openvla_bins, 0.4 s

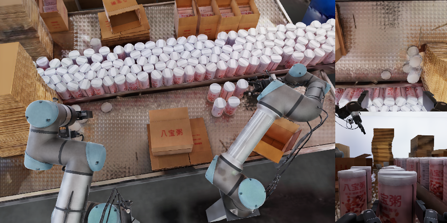R 453 -137 1425, -99 13 3, -10 -87 48, 61. L -365 23 955, -7 6 100, -99 12 -7, 87. Camera 1254, 0 -48 -88

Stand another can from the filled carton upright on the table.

129 129 129 128 128 128 231 128 128 128 128 128 128 255
